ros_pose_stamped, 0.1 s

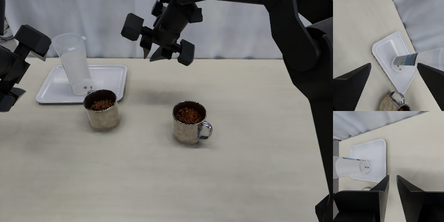R 458 17 131, 33 44 -84, -1 -89 -46, 14. L 375 299 133, 69 9 -72, 66 -50 57, 86. Camera -82 -20 465, 70 -2 -71, -2 -100 1
right_pose: {position: {x: 0.4576, y: 0.0170, z: 0.1309}, orientation: {x: -0.958, y: 0.043, z: -0.159, w: 0.236}}
right_gripper: {position: 0.0136}
left_pose: {position: {x: 0.3749, y: 0.2994, z: 0.1328}, orientation: {x: 0.795, y: 0.478, z: 0.342, w: 0.150}}
left_gripper: {position: 0.0855}

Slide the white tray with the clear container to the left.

right_pose: {position: {x: 0.4576, y: 0.0170, z: 0.1308}, orientation: {x: -0.958, y: 0.043, z: -0.159, w: 0.235}}
right_gripper: {position: 0.0157}
left_pose: {position: {x: 0.3865, y: 0.3093, z: 0.0956}, orientation: {x: 0.752, y: 0.591, z: 0.241, w: 0.163}}
left_gripper: {position: 0.0860}
